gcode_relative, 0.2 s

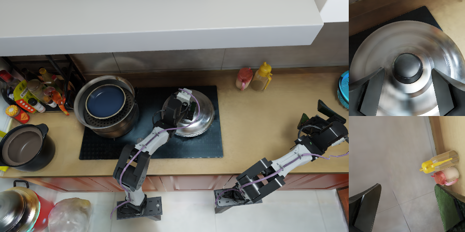R 270 -556 289, 78 -54 -31, -14 32 -94, 86. L 434 -46 158, 77 -50 -39, -54 -84 0, 74. Camera -127 23 1152, 46 0 -89, -11 -99 -5

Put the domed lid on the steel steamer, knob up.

T1 G91 G1 X0.0 Y0.0 Z0.0 A0.0 B0.0 C0.0 S87.0
T2 G91 G1 X2.4 Y-1.2 Z-3.9 A-0.1 B0.0 C-0.1 S74.7
